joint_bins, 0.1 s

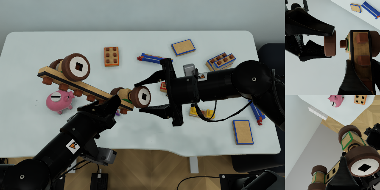R joints 32 73 -58 58 51 66, 197 0 391, 7 86 -50, -85 -21 -48, 51. L joints -88 56 -34 82 52 37, 185 74 387, 78 -53 -33, 21 72 -66, 31. Camera -3 6 854, 40 -1 -92, 0 -100 1

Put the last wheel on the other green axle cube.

128 128 128 128 128 128 28 128 128 128 128 128 128 0
